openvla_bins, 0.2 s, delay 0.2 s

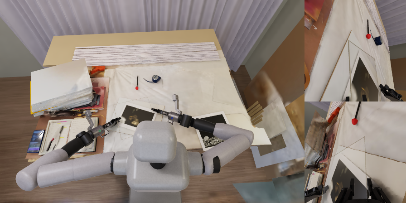R 15 60 1184, -76 -21 61, 56 27 78, 26. L -234 129 1149, 61 -32 72, 49 -56 -67, 27. Camera 1083, -1 -52 -86

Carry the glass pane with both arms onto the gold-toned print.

133 126 127 128 128 128 96 122 128 126 128 128 128 96
